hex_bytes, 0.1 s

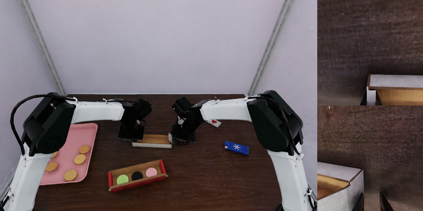R 78 648 514, -33 94 12, 94 34 -2, 20. L -116 647 532, -2 96 28, 100 4 -6, 8. Camera 665, 0 64 77, 100 0 0

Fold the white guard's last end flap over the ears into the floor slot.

8007FF80074A8087FDCA88008008007F18017FBFFF
